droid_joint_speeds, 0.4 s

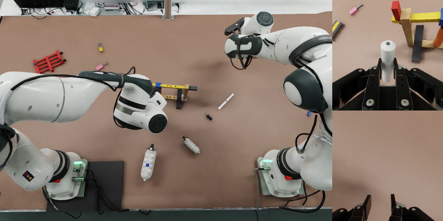R joints 53 27 -36 -123 29 160 -36, 621 -360 115, 30 2 -95, 52 -84 15, 37. L joints -42 5 -27 -139 53 122 -107, 293 167 157, 56 32 -77, 8 -94 -33, 22. Camera -85 30 1055, 34 0 -94, -1 -100 0

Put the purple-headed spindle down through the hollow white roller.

[-1.02, 0.04, 0.64, 0.02, 0.92, 0.31, -0.89, 0.58, -0.46, 0.81, 0.08, 0.68, 0.69, -0.60, -1.10, 1.00]
